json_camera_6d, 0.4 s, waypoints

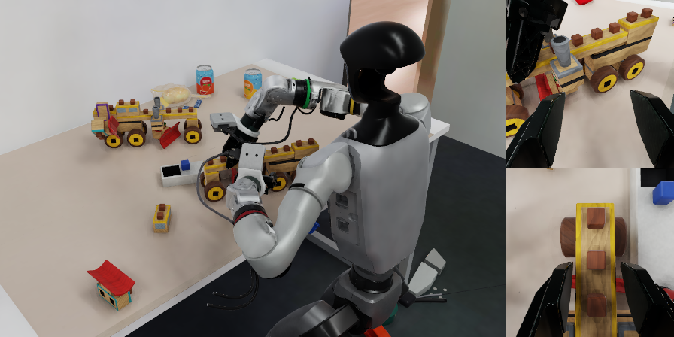R -63 -19 1262, -52 78 34, -26 -52 81, 41. L 18 13 1176, 24 -25 94, 97 12 -21, 54. Camera 754, -1 -84 -54
{"right": {"position": [-0.063, -0.019, 1.262], "rotation": [-0.812, -0.341, -0.473, -0.256, -0.521, 0.814], "gripper": 0.041}, "left": {"position": [0.018, 0.013, 1.176], "rotation": [0.059, -0.960, -0.272, 0.969, 0.121, -0.215], "gripper": 0.054}}

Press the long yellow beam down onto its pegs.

{"right": {"position": [-0.062, -0.016, 1.261], "rotation": [-0.814, -0.336, -0.474, -0.260, -0.518, 0.815], "gripper": 0.040}, "left": {"position": [0.018, 0.014, 1.176], "rotation": [0.058, -0.961, -0.270, 0.970, 0.119, -0.214], "gripper": 0.054}}
